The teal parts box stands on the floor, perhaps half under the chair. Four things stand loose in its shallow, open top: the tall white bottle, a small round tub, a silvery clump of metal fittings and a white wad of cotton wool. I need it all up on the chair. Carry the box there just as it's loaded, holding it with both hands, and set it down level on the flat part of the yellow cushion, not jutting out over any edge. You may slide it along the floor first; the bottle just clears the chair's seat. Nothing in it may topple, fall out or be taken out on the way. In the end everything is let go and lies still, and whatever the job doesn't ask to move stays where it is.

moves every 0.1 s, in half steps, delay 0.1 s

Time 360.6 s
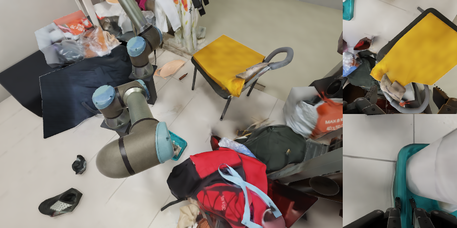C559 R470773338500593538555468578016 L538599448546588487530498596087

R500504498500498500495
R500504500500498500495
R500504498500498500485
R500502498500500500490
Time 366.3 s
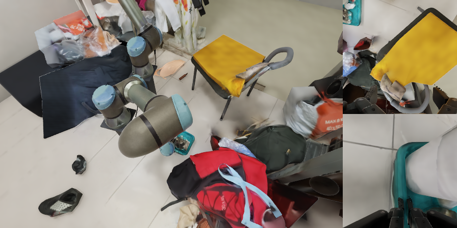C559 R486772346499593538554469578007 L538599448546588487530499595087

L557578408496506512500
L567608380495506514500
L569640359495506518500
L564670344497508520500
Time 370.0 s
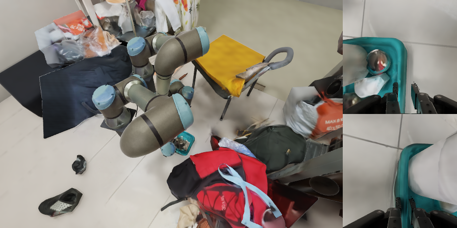C559 R486773345497593537547469582014 L503767385482595476547530583024

R498502504 L481516481
L485512477
L487512477
L491514484
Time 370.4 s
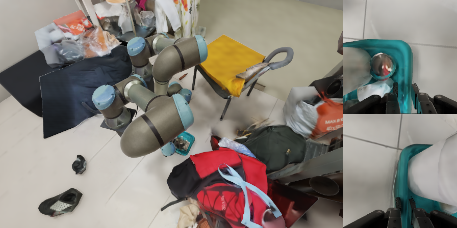C559 R486773345497593537547469582014 L500769381482595475547531583024

L494518488
L498518496
L500518498
L500516500500500500491
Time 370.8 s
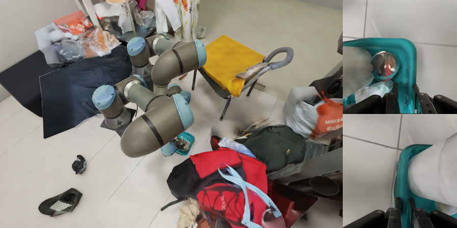C559 R486773345497593537547469582014 L499772380482595475547531583024

L500514500500500500491
L496508502500500500491
L494504504
L490500504
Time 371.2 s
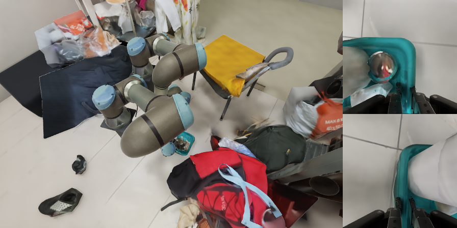C559 R486773345497593537547469582014 L499774380482595475547531583014

L488500506
L490500506
L494502504
L496500502
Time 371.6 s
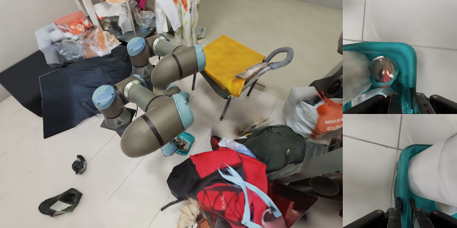C559 R486773345497593537547469582014 L497774380482595475547531583014

R500500500500500500486 L498500502500500500485
R500500500500500500486 L498500502500500500485
R500500500500500500487 L500500502500500500486
R500498500500500500494 L500500502500500500493
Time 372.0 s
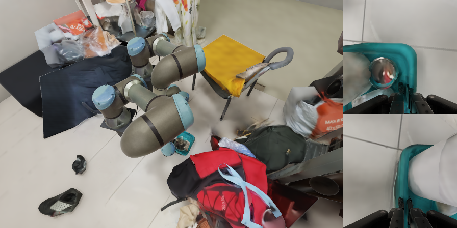C559 R485773345497593537547469582006 L497774380482595475547531583007

R500498500500500500494 L500498502500500500493
R500496500500500500494 L500498502500500500493
R502492500 L500494500
R502490498 L500490498
R502484498 L500484498
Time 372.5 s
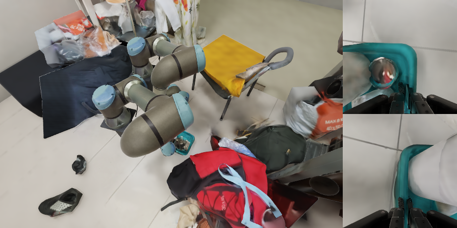C559 R485772345497593537547469582006 L497774381482595475547531583007

R500482498 L500480498
R502478498 L502478498
R502478498 L502478498
R502484496 L502484498
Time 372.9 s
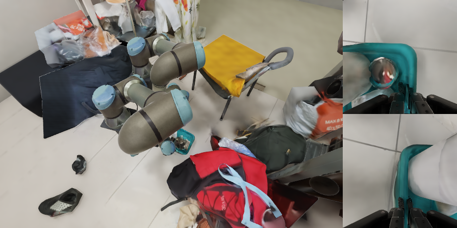C559 R485769346497593537547469582006 L497770381482595475547531583007

R500492498 L500492498
hold
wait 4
R502488498 L500486498
R502476498 L500474498
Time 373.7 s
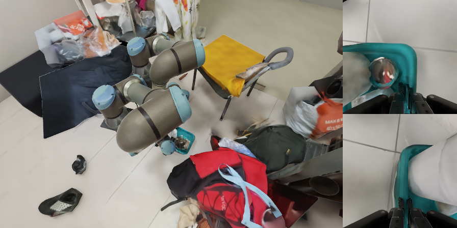C559 R485768345497593537547469582006 L497769381482595475547531583007

R506450504 L502450504
R508434510500498500494 L504436508500498500493
R515418519500494500494 L509418520500496500493
R521414525500492500494 L513414525500492500493
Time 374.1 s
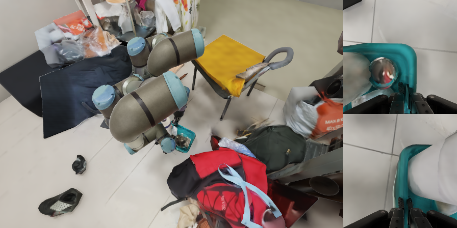C559 R487757347496593537546469583006 L497759382482595475546531583007

R525412531500492500494 L517410533500492500493
R527412531500492500494 L515410533500492500493
R527412533500492500494 L515410533500492500493
R527412531500492500494 L515412531500490500493
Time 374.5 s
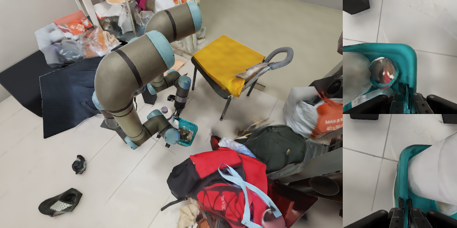C559 R490743351494593537543469585006 L500744387483595474543531585007

R527414529500492500494 L517414531500490500493
R527416529500492500494 L517416531500492500493
R527418529500492500494 L515418531498492500493
R527420529500492500494 L515420529498492500493
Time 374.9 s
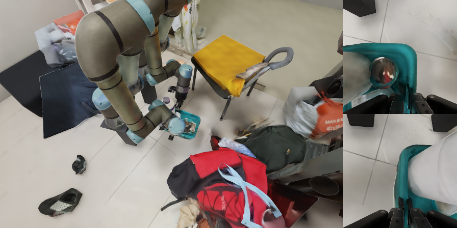C559 R495728357492593536538469587006 L502729393485595474538530588007

R527422527500492500494 L513422529498492500493
R525422527500492500494 L515422527500494500493
R525422527500492498494 L513422527500494500493
R525422529500492498494 L515422529500492500493
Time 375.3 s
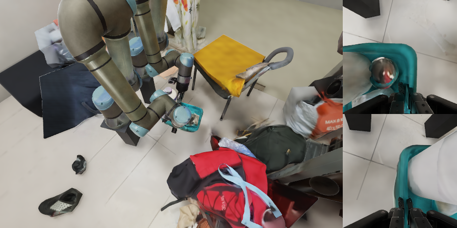C559 R499714362490593536534469589006 L505715399486595472534531589007

R527424529500492498494 L513424529500492500493
R527424529500492500494 L515424529500490500493
R527424531500490500494 L513424529500490500493
R529422533500490500494 L515424531498490500493
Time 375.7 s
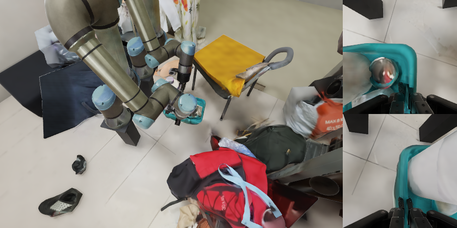C559 R503700367489593535529469590006 L507701404487595472529531591007

R529422535500488500494 L513422535498490500493
R529420537500488500494 L513420537498488500493
R530420543500486498494 L510418540500486498493
R532418547500484498494 L510418544500484498493
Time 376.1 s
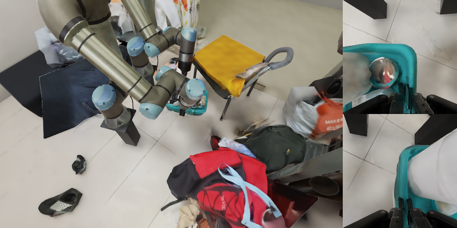C559 R508686373486593534522469592006 L509687411489595471522531592007

R536418557500480500494 L508420554500480500493
R538420563500476500494 L506420560500476500493
R541428572500472500494 L506428566500472500493
R543434574500472500494 L507432568500470500493
